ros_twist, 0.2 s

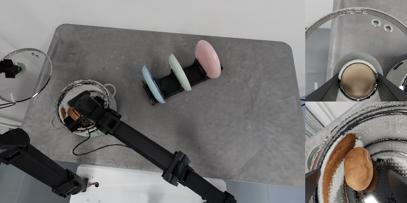R 293 321 147, 19 77 -61, 78 -50 -39, 86. L 401 542 272, 46 1 -89, 4 -100 0, 46. Camera 157 -5 812, 30 4 -95, 10 -99 -1

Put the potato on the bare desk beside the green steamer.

right_twist: {linear: {x: -0.002, y: 0.003, z: -0.009}, angular: {x: 0.00, y: 0.03, z: 0.00}}
right_gripper: {position: 0.088}
left_twist: {linear: {x: 0.000, y: 0.000, z: 0.000}, angular: {x: 0.00, y: 0.00, z: 0.00}}
left_gripper: {position: 0.001}
